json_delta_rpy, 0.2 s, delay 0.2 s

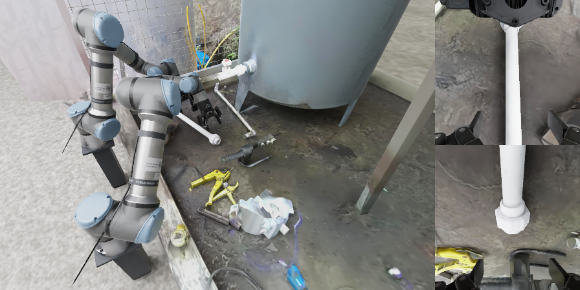R 619 76 119, 16 -60 -78, 97 26 0, 88. L 550 321 106, 13 -47 -87, -96 -27 1, 88. Camera 188 -794 958, 32 63 -71, 89 -46 0

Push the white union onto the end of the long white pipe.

{"right": {"position": {"x": 0.6, "y": 0.6, "z": 0.3}, "rotation": {"roll": 0.0, "pitch": -0.1, "yaw": 0.0}}}
